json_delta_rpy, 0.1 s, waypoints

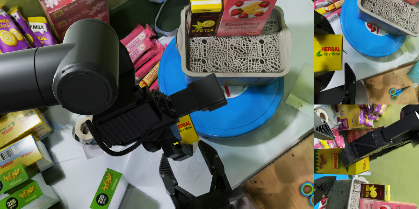R 379 3 220, 82 51 -26, 52 -85 -1, 72. L 401 19 260, 19 -31 -93, -85 -52 0, 65. Camera 218 28 997, 30 6 -95, 19 -98 0

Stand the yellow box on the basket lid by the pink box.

{"right": {"position": {"x": 7.8, "y": 4.6, "z": -1.6}, "rotation": {"roll": -0.4, "pitch": 0.2, "yaw": -0.8}, "grip": 0.66}, "left": {"position": {"x": 0.1, "y": 0.6, "z": -0.8}, "grip": 0.23}}
